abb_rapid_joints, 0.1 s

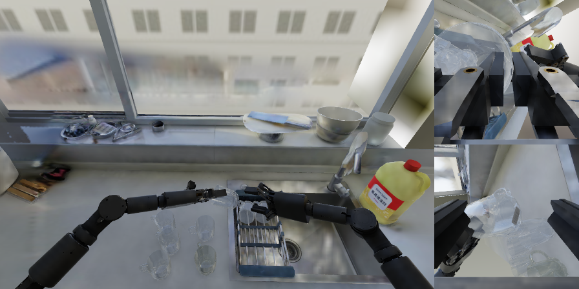R joints -81 67 77 -90 81 53 26, 575 -120 177, 48 79 -39, -22 -32 -92, 75. L joints -103 -91 125 -91 -57 42 -7, 572 -17 213, 35 -90 -27, -39 -40 83, 7. Torso joints 309. Base. Camera 116 0 805, 78 -1 -63, 0 -100 0
T_ROB_R: MoveAbsJ [-81.2,67.2,76.8,-90.3,81.2,52.7,25.6], vmax, fine, tool0;
T_ROB_R: g_MoveTo 74.5;
T_ROB_L: MoveAbsJ [-102.9,-90.9,125.0,-90.8,-57.5,42.5,-7.3], vmax, fine, tool0;
T_ROB_L: g_MoveTo 7.3;
Set_torso [309.0];
Set_base [0.0,0.0,0.0];

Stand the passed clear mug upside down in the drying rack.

T_ROB_R: MoveAbsJ [-81.8,68.3,78.0,-87.6,85.5,53.8,27.1], vmax, fine, tool0;
T_ROB_R: g_MoveTo 77.6;
T_ROB_L: MoveAbsJ [-101.7,-91.4,121.6,-86.8,-69.7,41.1,2.3], vmax, fine, tool0;
T_ROB_L: g_MoveTo 0.0;
